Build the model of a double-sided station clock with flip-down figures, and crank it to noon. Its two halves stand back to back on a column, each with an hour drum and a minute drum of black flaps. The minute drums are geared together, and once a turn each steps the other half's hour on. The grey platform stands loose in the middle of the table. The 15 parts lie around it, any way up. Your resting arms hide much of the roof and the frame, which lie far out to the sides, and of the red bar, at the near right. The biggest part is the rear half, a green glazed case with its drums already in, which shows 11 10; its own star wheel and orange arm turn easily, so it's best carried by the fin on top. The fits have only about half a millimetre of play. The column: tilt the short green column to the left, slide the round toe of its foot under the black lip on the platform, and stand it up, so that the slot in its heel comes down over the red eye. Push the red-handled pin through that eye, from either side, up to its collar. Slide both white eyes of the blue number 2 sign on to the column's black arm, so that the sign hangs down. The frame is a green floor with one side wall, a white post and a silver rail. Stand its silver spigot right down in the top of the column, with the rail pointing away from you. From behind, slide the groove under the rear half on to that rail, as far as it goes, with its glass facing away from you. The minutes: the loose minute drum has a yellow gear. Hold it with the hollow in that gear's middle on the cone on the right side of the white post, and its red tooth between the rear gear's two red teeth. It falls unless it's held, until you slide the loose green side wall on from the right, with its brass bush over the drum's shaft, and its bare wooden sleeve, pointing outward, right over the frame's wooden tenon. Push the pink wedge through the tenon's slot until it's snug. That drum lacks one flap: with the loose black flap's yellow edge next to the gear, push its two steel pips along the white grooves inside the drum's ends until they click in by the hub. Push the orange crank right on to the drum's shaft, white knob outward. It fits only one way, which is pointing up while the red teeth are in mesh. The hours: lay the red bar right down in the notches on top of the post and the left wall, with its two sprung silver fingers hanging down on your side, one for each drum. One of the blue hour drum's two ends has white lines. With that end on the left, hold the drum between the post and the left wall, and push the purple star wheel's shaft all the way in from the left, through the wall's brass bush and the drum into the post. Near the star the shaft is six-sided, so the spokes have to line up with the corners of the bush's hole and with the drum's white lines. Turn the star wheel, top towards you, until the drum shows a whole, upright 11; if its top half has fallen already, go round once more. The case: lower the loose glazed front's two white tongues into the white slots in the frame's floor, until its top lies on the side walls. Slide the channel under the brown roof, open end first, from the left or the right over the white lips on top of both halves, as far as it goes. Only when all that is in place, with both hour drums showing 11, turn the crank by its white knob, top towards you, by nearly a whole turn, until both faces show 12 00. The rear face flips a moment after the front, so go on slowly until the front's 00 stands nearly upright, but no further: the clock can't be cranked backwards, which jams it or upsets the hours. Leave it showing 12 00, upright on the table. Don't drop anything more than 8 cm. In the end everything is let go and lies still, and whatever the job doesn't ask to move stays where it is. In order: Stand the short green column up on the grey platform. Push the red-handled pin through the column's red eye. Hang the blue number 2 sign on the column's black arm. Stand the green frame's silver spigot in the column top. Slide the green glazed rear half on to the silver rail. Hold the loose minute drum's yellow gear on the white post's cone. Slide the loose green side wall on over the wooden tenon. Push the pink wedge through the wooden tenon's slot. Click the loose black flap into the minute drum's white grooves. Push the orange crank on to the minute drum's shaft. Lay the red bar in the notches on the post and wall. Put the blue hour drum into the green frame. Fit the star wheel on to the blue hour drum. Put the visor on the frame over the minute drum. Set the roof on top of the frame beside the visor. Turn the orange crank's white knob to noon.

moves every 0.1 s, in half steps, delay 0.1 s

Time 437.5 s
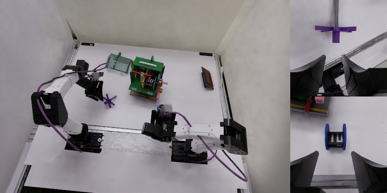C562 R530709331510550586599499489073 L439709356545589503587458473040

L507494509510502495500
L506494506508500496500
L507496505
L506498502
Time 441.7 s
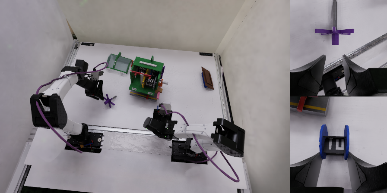C562 R530719337509550586599501489052 L440708357546588507586458471040

R500500500500500500460
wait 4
L506508500501502498500
L513516498
L517524500
L519528507
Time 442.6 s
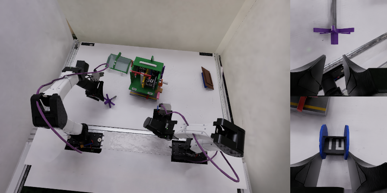C562 R530719337509550586599500489052 L440710356546589505586457471040

L518528515506498496500
L517528519508498496500
L519530519508498496500
L520528520508500496500
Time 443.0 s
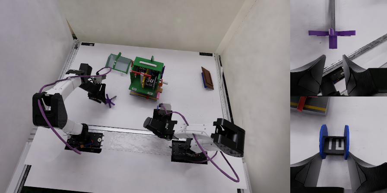C562 R530719337509550586599500489052 L442714354546589504586457472040

L519526519508498496500
L516524521507498498500
L514520520507498498500
L514518520509498499500
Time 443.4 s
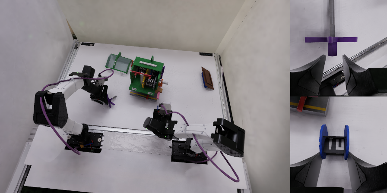C562 R530719337509550586599500489052 L445718354546588504585456472040

L512518519509498499500
L510518519507498498500
L508514520507500498500
L506510519507500498500
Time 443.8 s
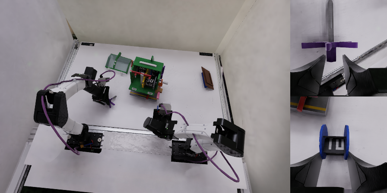C562 R530719337509550586599500489052 L446721355547588504585456472040

L505506517507500498500
L503502514507500498500
L503500514507500498500
L503500514506500500500
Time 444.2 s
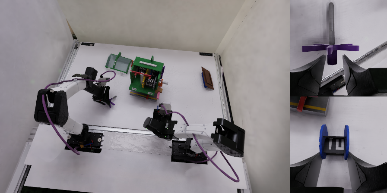C562 R530719337509550586599500489052 L447722355547588505585456472040

L503500514506500500500
L502500511
L500500511
L498500506
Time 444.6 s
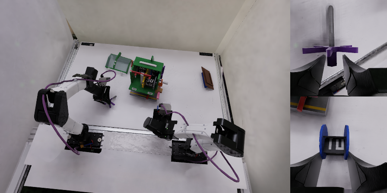C562 R530719337509550586599500489052 L447722356547588506585456471040

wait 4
L495500502
L495500502
L495500502
L495500502
L495500502
L495500502
L495500502
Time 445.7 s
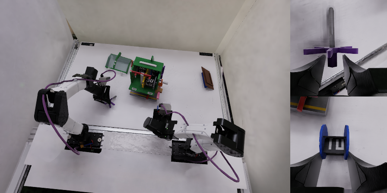C562 R530719337509550586599500489052 L447722357547588507585456471040

L495498502
hold
hold
hold
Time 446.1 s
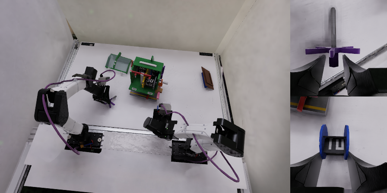C562 R530719337509550586599500489052 L447722357547588507585457471040

hold
L500498500500500500460
L502498501500500500460
L502500501500500500475
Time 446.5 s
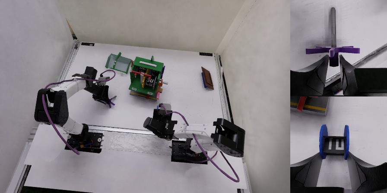C562 R530719337509550586599500489052 L447722357547588507585457471021

L500500500500500500483
L500500500500500500483
L500500500500500500483
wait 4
R498472499 L499478504500506500490
R498446499 L495456507500510500490
R477426494497502501490 L490456516501522498490
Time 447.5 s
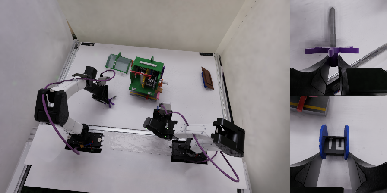C562 R530719337509551586599500489052 L446720357547588506585457470018

R452410491499506504490 L485472518499532497490
R447424487499506504490 L485494507494534498490
R447442481496508499490 L487502502494536498490
R454452479498512495490 L491496501498538495490
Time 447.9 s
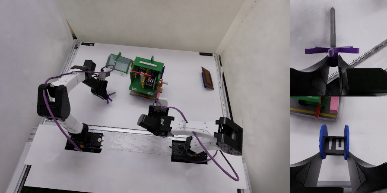C562 R522708337508552585599503489052 L444717362546589502582459460018

R447446481498514495490 L491490507500538494490
R441438492501514498490 L489490513500538494490
R446436502501514498490 L488494509498540493490
R450436508501514498490 L489494507496538494490
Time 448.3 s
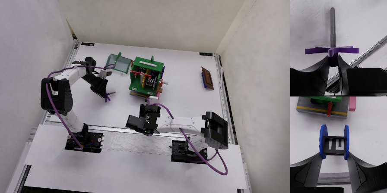C562 R510702335512555582599501485052 L441716366545589494574460446018

R450438520501512498490 L489494507496538494490
R453440530499510497490 L487494506496538494490
R459444538498510495490 L486494503496538494490
R460446547498510495490 L484494503495538496490
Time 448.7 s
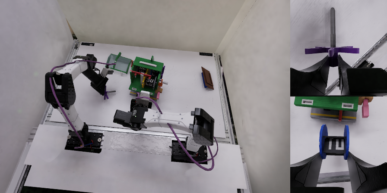C562 R499694338515556582598503480052 L439716370544589487562459433018

R462450552496508494490 L482494502494540498490
R465454551494506494490 L482494502494538498490
R469456546495504492490 L481494500494536498490
R473458539495502492490 L482494496494532498490
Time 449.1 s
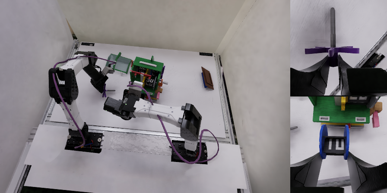C562 R490688348519557580596505474052 L437716375541589480549460423018

R480464531495500490490 L486494493492528499490
R487470523495500490490 L488494491492524499490
R493472519495500490490 L491494488492520499490
R500476513495500492490 L493494485492514499490
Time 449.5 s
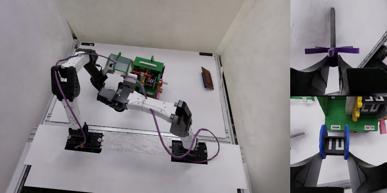C562 R485684354521558579596504472052 L435716377538589475539460417018

R505482504496498492490 L495500483492510497490
R511486498496498492490 L498506482492506497490
R510486495498498493490 L500512483491504497490
R510486497 L500518483490504498490
